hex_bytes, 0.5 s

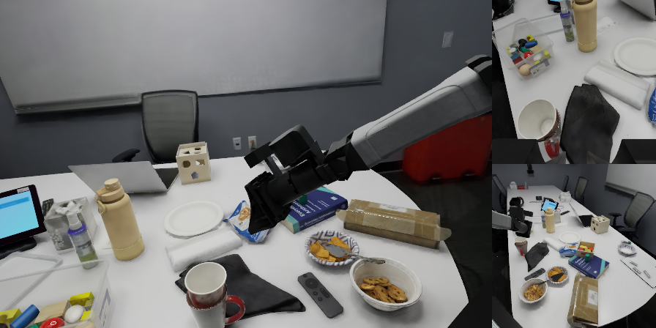R -17 396 535, -78 57 27, 42 15 90, 25. Camera 620, -4 41 91, 100 10 0

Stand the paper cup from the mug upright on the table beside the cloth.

80573798E89A8147BBA88
